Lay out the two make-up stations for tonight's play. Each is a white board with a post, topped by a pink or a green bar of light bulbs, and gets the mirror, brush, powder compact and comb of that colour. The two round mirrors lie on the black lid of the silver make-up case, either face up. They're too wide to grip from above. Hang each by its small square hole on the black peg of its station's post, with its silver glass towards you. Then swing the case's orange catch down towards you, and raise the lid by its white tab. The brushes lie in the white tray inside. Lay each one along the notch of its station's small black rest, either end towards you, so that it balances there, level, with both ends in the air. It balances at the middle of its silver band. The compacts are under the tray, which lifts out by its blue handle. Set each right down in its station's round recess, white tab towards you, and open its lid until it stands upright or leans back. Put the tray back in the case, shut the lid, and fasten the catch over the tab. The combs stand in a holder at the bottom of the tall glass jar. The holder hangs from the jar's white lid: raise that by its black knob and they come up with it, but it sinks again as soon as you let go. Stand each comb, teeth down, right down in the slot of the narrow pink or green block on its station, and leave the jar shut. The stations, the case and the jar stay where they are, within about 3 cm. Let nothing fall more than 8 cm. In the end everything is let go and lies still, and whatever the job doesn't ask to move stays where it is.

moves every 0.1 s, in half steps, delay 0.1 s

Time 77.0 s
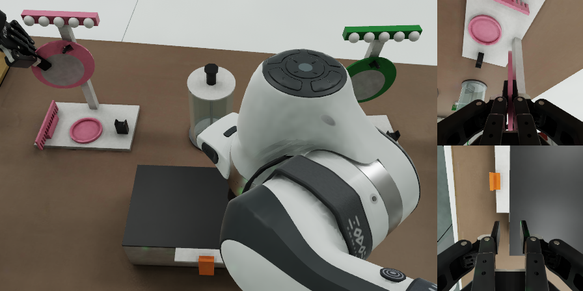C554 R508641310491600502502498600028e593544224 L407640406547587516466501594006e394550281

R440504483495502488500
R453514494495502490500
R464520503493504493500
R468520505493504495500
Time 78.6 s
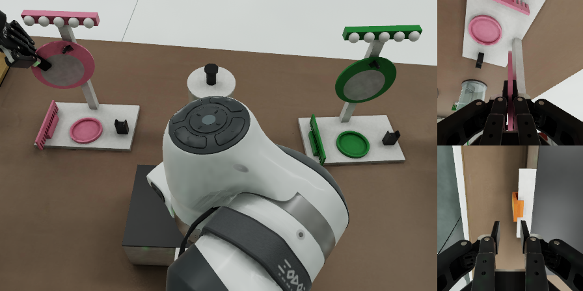C554 R498648303500600501502499600028e588544233 L407641406547587516466501594006e394550281

R485498509
R492500505
hold
R506496497
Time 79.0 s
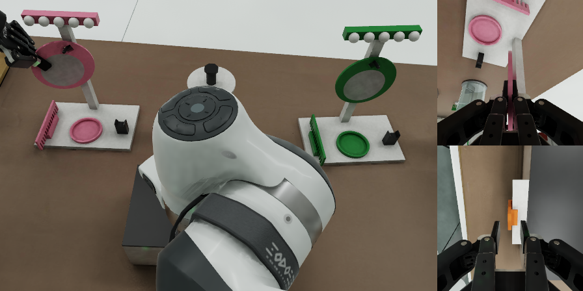C554 R495648305499600500503500600028e587544237 L407641406547587516466501594006e394550281

R510496495
R510496497
R508496497
R508496497
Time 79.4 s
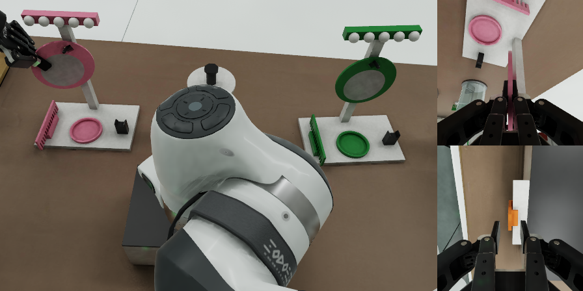C554 R495648305499600499503501600028e586544237 L407641406547587516466501594006e394550281

R506496499
R506494499
R506494499
R506514499 L500500498500500500531
R506534499 L500500498500500500531
R504546500 L500500498500500500531
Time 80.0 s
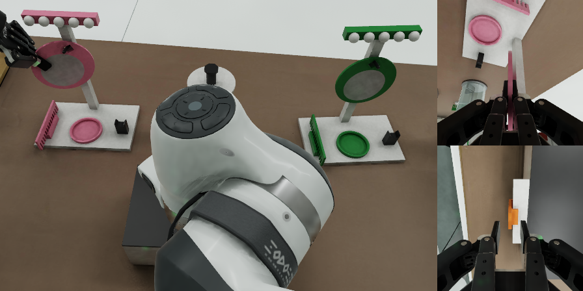C554 R495648305500600500503500600028e587544237 L407641406547587516466501594012e394550281

R502552500 L500500498500500500518
R496542500 L481492492497492508506
R492534503 L463482485493486517500
R489530489506500503500 L450478480490482523500
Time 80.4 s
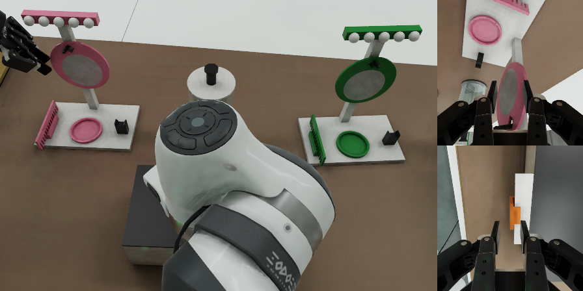C554 R497652304501600500503499600028e586544237 L407640406546587517465501594037e394550281

R486530475514500503500 L444476475488480527500
R487536461526500502500 L452482478488482525500
R492538453534500501500 L460488479490484521500
R500538454544500502500 L473498484491488517500
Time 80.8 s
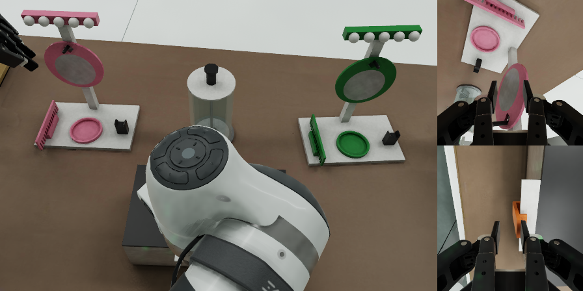C554 R495655301502600507503493600028e586544235 L401636404538591517459500591037e394549277

R506536457548500502500 L479504488493492513500
R511534467547500504500 L482506459494494519500
R512532473540498502500 L482508433494496527500
R511530483536498503500 L486504407495494533500
